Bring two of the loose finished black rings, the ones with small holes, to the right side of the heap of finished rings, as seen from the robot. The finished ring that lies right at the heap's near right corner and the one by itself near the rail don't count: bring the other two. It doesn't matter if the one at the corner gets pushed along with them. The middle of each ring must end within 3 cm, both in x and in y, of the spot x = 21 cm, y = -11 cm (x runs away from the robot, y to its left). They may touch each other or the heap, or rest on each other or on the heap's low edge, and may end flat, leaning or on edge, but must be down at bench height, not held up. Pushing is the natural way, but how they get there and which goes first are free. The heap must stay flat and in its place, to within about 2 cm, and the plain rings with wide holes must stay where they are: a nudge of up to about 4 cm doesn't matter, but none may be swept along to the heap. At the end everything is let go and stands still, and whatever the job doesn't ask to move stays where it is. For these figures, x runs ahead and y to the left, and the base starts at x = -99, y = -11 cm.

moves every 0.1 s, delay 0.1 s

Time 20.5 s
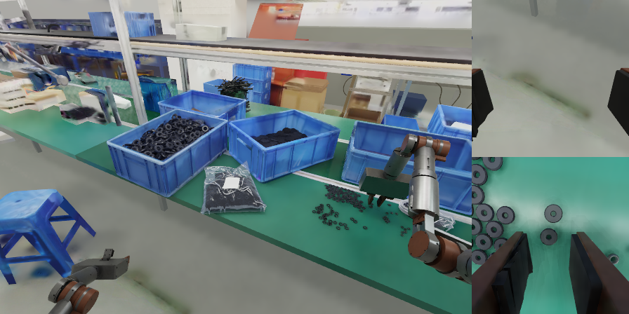C532 R632650409506598518594500466024e607609328 L385700383499567574600500501072e381654251 E500532

R493470488
R494478490
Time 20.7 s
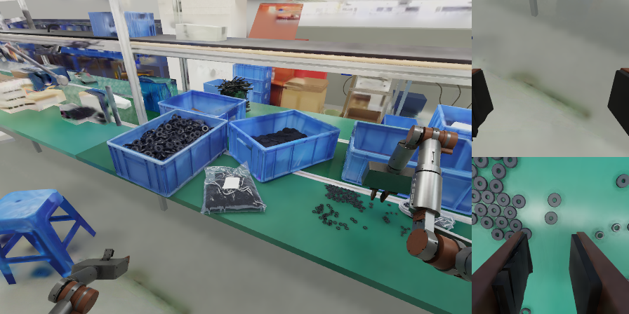C532 R631644407506598518594500466024e606608329 L385700383499567574600500501072e381654251 E500532

R497490495
R499498499
